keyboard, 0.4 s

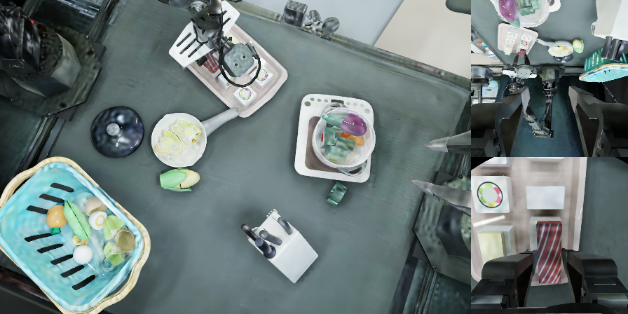R -74 713 349, -2 100 0, -70 -2 -71, 25. L 248 470 73, -76 57 31, -37 1 -93, 46. Camera 757, -1 98 18, 100 1 0

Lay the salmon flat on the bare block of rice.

R> z13
